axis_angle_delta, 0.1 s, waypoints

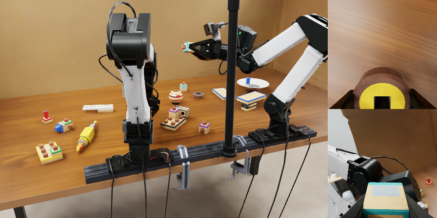R 195 8 310, 12 98 18, 95 -5 -32, 31. L 197 191 56, 19 6 -98, 28 -96 -1, 51. Camera -722 420 517, 87 -30 -40, -33 -95 -1

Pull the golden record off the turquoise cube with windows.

right position: 0.1 0.0 -0.1; rotation: -0.85 0.00 0.53 0.2; gripper: 0.0
left position: 0.0 0.0 -0.6; rotation: -0.85 -0.37 -0.36 0.8; gripper: 1.1
